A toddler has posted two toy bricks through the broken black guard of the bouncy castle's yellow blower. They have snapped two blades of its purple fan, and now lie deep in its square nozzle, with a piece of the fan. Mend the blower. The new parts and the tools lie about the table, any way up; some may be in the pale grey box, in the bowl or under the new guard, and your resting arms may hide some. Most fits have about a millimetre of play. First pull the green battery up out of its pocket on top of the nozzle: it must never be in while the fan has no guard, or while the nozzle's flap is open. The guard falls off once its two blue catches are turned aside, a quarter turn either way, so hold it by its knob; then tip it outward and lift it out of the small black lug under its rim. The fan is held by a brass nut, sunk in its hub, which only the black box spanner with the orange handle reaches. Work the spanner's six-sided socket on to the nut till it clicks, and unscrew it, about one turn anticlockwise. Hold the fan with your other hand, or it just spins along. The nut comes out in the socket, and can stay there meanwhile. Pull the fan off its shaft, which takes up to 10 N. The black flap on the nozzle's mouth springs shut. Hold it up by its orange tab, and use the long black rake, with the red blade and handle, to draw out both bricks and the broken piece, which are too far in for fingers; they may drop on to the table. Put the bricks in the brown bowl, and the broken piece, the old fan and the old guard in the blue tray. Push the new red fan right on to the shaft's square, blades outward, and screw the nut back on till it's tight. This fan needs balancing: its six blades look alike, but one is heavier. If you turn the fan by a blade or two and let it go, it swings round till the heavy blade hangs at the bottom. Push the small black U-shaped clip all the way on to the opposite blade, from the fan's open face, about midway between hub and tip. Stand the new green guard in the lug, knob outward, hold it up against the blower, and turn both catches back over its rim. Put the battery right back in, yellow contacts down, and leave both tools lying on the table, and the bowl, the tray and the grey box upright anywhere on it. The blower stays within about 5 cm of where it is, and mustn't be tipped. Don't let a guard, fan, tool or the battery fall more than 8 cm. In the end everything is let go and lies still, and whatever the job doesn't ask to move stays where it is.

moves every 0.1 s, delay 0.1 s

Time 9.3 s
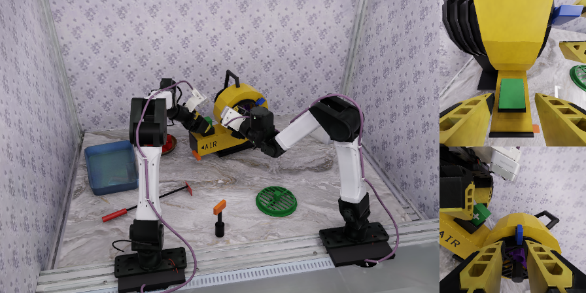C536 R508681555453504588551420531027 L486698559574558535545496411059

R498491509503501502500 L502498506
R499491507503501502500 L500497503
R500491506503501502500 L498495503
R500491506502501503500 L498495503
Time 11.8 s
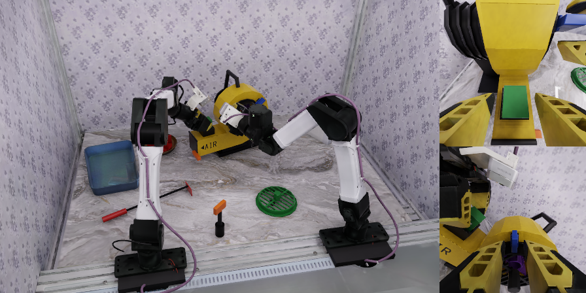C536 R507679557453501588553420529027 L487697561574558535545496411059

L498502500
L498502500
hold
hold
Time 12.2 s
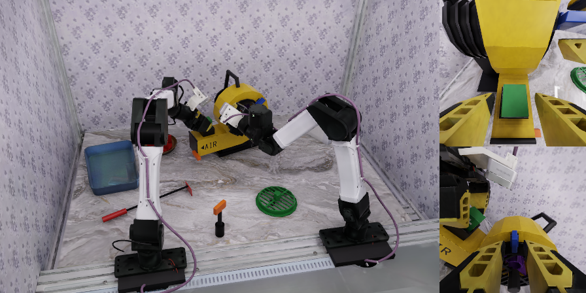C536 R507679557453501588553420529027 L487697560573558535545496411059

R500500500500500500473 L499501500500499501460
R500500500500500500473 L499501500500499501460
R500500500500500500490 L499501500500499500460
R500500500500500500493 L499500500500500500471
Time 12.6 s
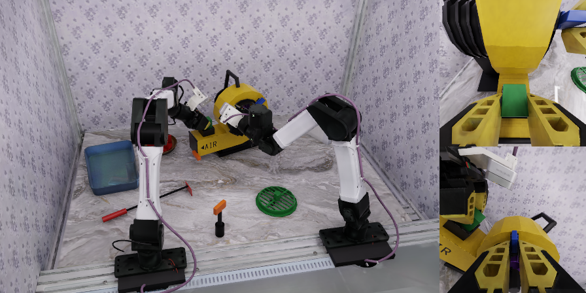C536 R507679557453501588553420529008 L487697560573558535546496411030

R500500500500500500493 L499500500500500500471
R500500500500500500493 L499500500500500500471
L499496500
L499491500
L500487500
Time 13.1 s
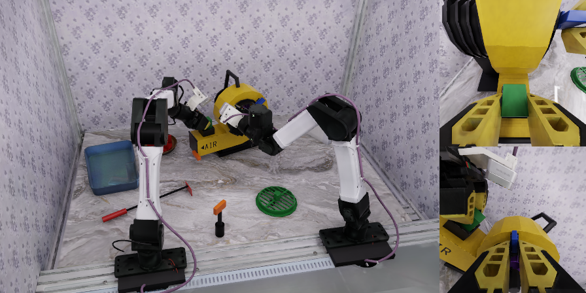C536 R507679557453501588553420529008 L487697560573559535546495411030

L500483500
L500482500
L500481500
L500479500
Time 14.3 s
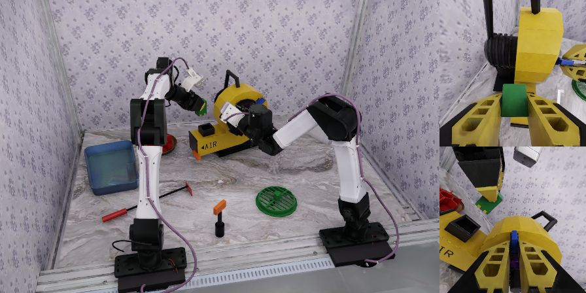C536 R507679557453501588561428533008 L479682570567560543556497417030

R500500500487499527492 L474504524499487501490
R500500500485500530492 L476506528500486501490
R500500500483500533492 L475508535502484501490
R500500500482499536492 L474515540503482500490
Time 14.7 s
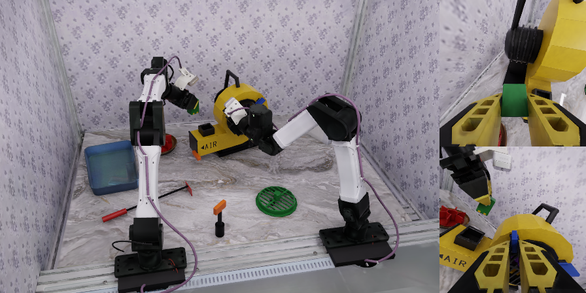C536 R507679557454501589577450541008 L473686577560563549566495425030

R500500500481499537492 L475517543505480500490
R500500500481499537492 L478515546507480500490
R500500500481499537493 L480516547509480500490
R500501500481499538493 L482518548509480500490
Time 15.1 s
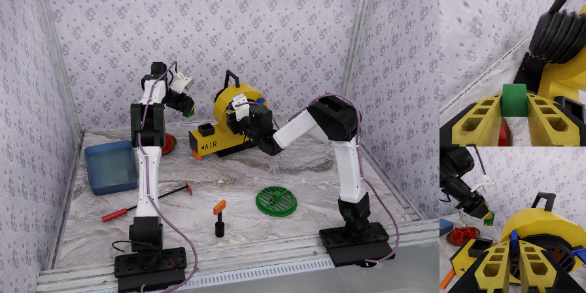C536 R507679557454501589588485546008 L467695586550565557578494438030

R500501500481499538493 L484518548509480499490
R500501500481499538493 L485518548510480499490
R499501499481499538493 L485514549511480500490
R499500499481498537493 L488508549512481500490
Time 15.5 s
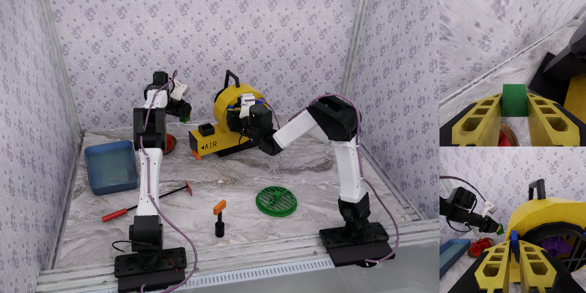C536 R507679557454500589587523544008 L462709596539566565589493454030

R499501499479498541493 L491509543513484500490
R499501499477498544493 L492514536512487500490
R499500499481498537493 L493509526510490500490
R499500499487498525493 L494513520510493501490
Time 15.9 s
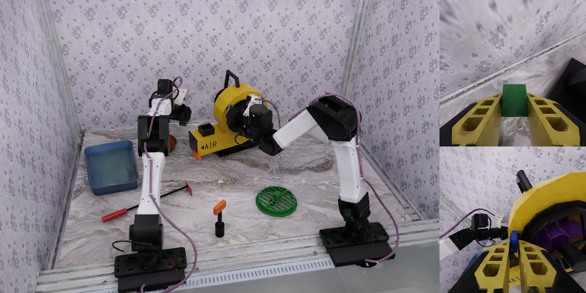C536 R508679557454500589571561536008 L460718604530564571594494466030

R499500499493499514493 L496515517510496501490
R499500499496499508520 L499511515510498501490
R499500499498499505520 L500510513509498501490
R499500499498499503515 L500509511509498501490
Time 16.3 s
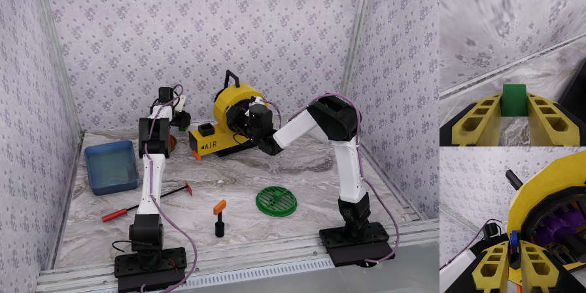C536 R508679557454500589564570533026 L459724606528563573595495468030

R499502499 L500510510508499501490
R499502499 L500505509507499501490
R499502499 L500500509507499501490
R506502486 L500500508506499501490
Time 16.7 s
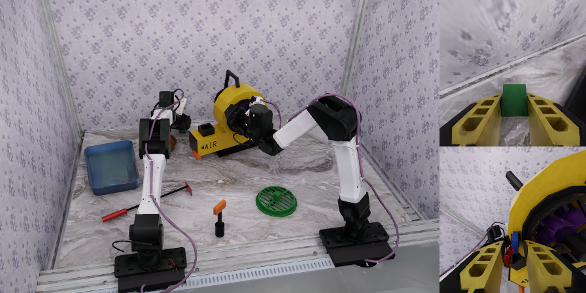C536 R508679557454500589563570533026 L459727606528561574595495468030

R513503473 L500500507506499501490
R516503467 L500500507506499501490
R529498471499499502500 L500500507505499501490
R536489478500499505500 L500500506505499501490
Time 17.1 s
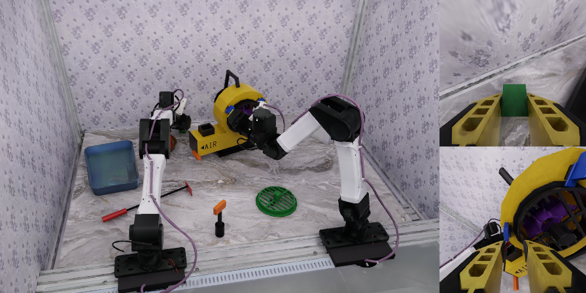C536 R512683552454503589565569531026 L459727607528561575595495468030

R539488483500499506500 L500500506505499501490
R542489491499499507500 L500500506505499501490
R543492496499498507500 L500500506505499501490
R542496497498497506500 L500500506505499501490
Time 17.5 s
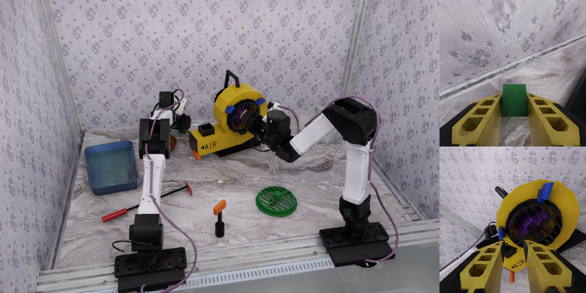C536 R526680551457501590563572529026 L459727607528560575595496468030

R541497497497496506500 L500500505504499501490
R536496495498495506500 L500499504503499501490
R531497494498494506500 L500499503
R523499492498494505500 L499500502
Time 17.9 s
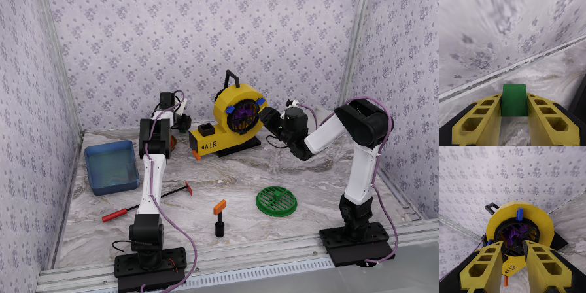C536 R539680554459501591561575526026 L459727608527559576595497469030

R510500496498494504500 L499499502
R500498499499494503500 L499499502
R495497502499494503500
R494497504499495503500 L499499502
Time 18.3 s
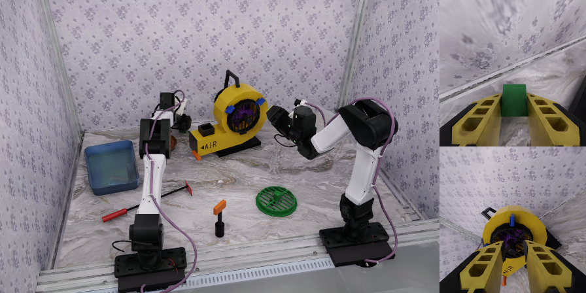C536 R544680556458501591558577526026 L459727608527559577595497469030

R494498506499496502500
R494500506499497502500
R495500505499497501500
R495500506499497502500
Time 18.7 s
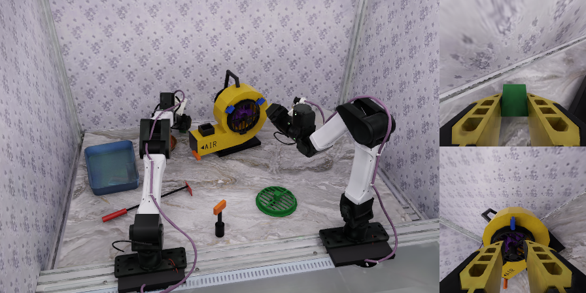C536 R543680559457501590557577527026 L459727608527559577595497469030

R496499504499497502500
R496499502499497501500
R496499498499497501500
R496500497499497501500
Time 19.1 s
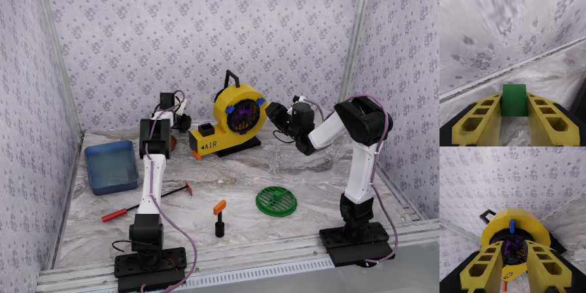C536 R543679561457500590557578527026 L459727608526558577595498469030

R497501497
R497501497
R497501497
R497501497
R497501497
R498501498
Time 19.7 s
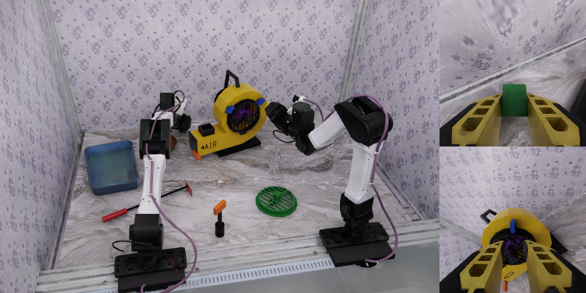C536 R542679561456500590556578528026 L459727608526558577595498469030

R499501498
hold
hold
hold
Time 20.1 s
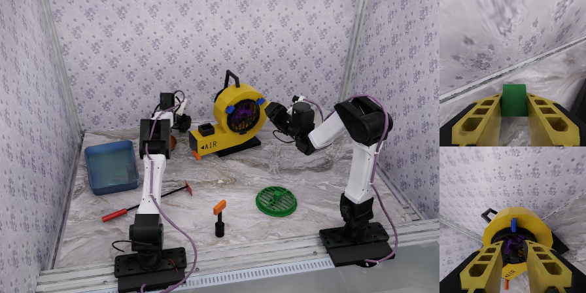C536 R542679560454500589556578528026 L459727608526558577595498469030

L500500500500500500540
L500500500500500500540
L500500500500500500533
hold
L500502499
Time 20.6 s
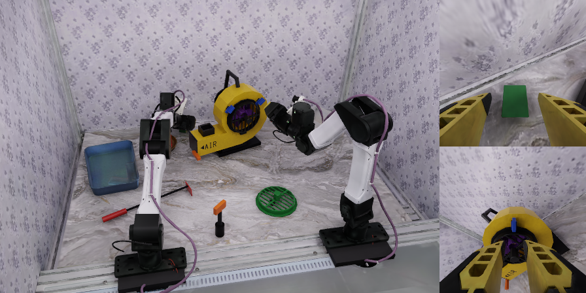C536 R542679560454500589555578528026 L459726609526557578595498469069

L500502498
L500502499
R496501507 L497490490
R492501514 L494476482
R490500518 L493467478
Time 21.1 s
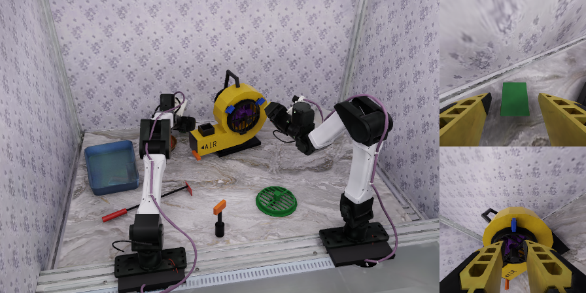C536 R541678561454500589555578528026 L459734605526562574595496469069

R489503520500501500500 L496433484507502501500
R490507519 L495418485510503502500
R493508514 L495426492511503502500
R494505514 L495430493511504503500
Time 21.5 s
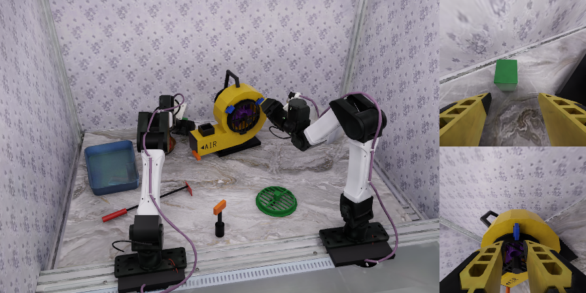C536 R539678566454499589555578529026 L459726599526563573595496469070

R494504514 L497433490511506506500
R493504516 L500435483510509508500
R493507516499501500500 L503428481512511510500
R495508512 L503434487512509508500
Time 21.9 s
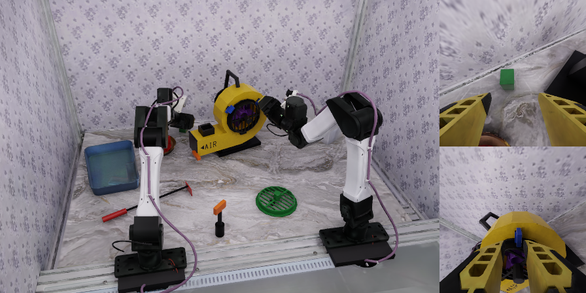C536 R537677569454498589554578530026 L459714595526559576594503465070

R497509509 L506434484512510509494
R499507506 L509437480512511510494
R499505506 L511436474512512512500
R499505506 L509441481512511509500
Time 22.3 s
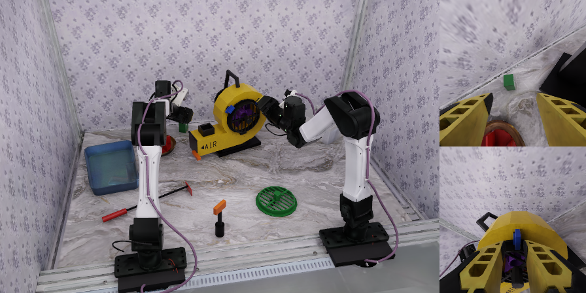C536 R536678570454498589554579529026 L459703590526557578591513460064

R499505505 L510437479513511510500
R498505505 L513439475513512511500
R498505505 L515439469513513512500
R498505505 L514444477512512510500
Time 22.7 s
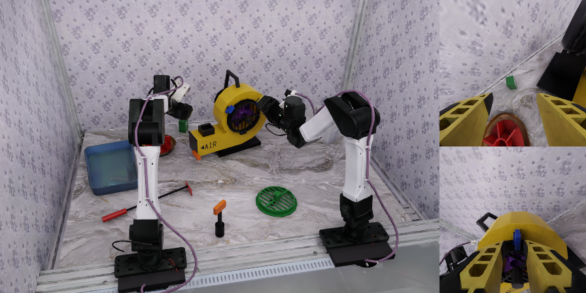C536 R536678570454498589554579529026 L460693584527554580586524455064

R498505505 L513442475513512510492
R498505505 L512445470513512511492
R499505504 L514446463513513513495
R500503503 L515440460515514514495
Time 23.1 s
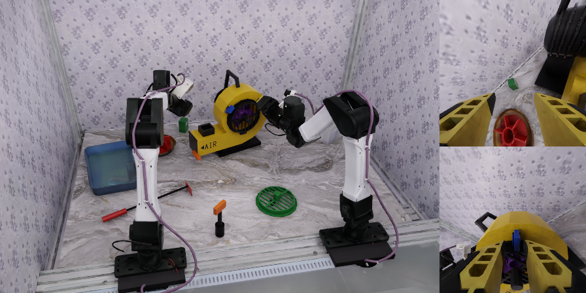C536 R536679571454499589555579529026 L462685577528551582580536451056

R500502502 L516438459517514514495
R500502502 L514442459516514514500
R500502502 L515449457516514515500
R500502502 L516454456517514516500
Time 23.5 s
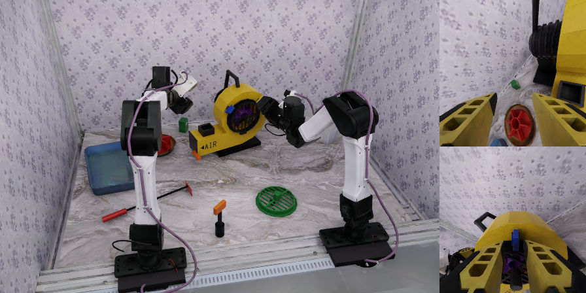C536 R536679571454499589555579529026 L464673567529545584569551449052

R500502502 L515461459515513514500
R500501502 L520466461517513516500
L524470462520513517500
L532483464521513519500
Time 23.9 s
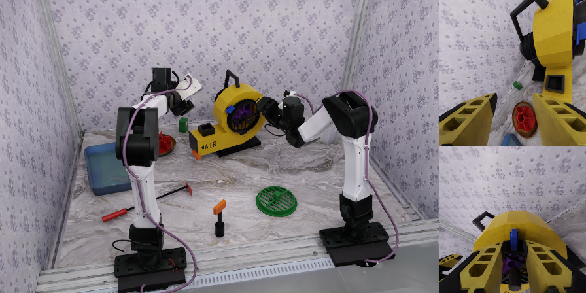C536 R536680571454499589555579529026 L470669555533541585555565447052

L534489471522512519500
L524486483520508516500
L522489489520506514500
L522490492522505514500
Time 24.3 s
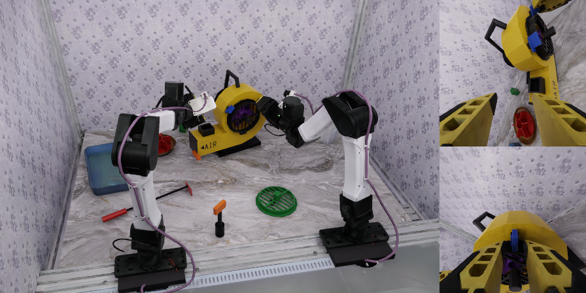C536 R536679571454499589555579529026 L481675548539537584538577449052

L524493491522504513500
L528496491522505513500
L528496494522505513500
L526499497521504513500
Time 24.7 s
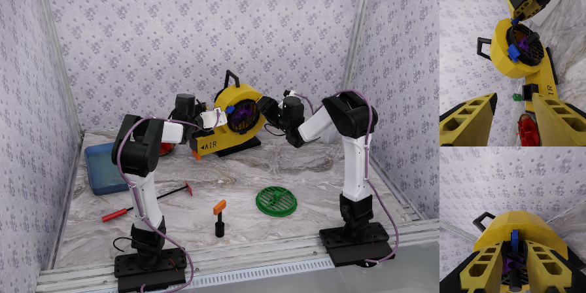C536 R536679572455499589555579529026 L491680543542529586524588459052

L527506497520504513500
L527508497520504514500
L526506496520503513500
L527505497520503513500
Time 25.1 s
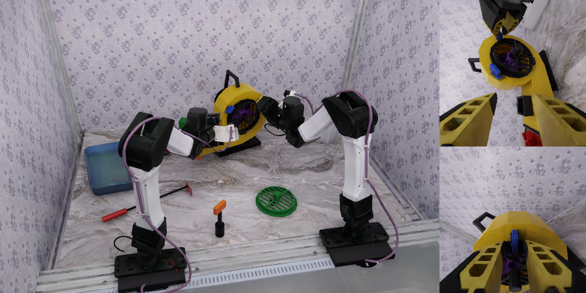C536 R536679572455499589555579529026 L502690541544524586509594468052

L527503497520503512500
L525501498519503511500
L516496499516502508500
L511490506514500505500
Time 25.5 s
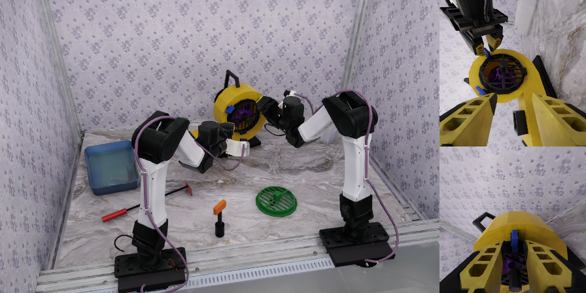C536 R536679572455499589555579529026 L511697540547519586497598480052

L508486512512499503500
L509486515510499502500
L511483516509500501500
L511477515509500499500
